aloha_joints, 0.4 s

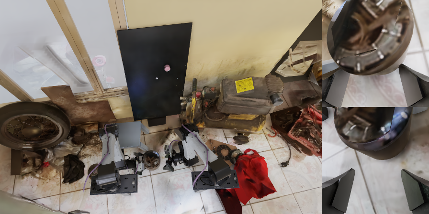R joints 22 206 78 75 -53 -25, 172 -22 59, 3 87 -49, 92 -21 -33, 86. L joints 10 207 77 43 65 108, 186 122 52, 18 -89 -42, -94 -4 -33, 87. Camera -112 34 1413, 46 -3 -89, -4 -100 1
[0.170, 3.619, 1.351, 0.755, 1.142, 1.879, 1.00, 0.387, 3.594, 1.353, 1.304, -0.919, -0.445, 0.99]

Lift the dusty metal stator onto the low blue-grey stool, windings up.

[0.062, 3.637, 1.373, 0.777, 1.199, 1.849, 1.00, 0.387, 3.596, 1.353, 1.304, -0.918, -0.446, 1.00]
